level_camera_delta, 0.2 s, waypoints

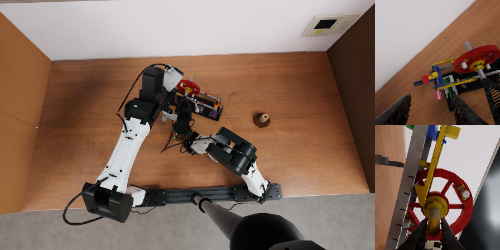R -9 798 386, 7 2 100, -10 -99 3, 12. L -80 654 389, 16 62 77, 77 41 -49, 40. Camera 949, 0 95 31, 100 0 0

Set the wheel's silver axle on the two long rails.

R505514497499504499488 L500503500499500500499
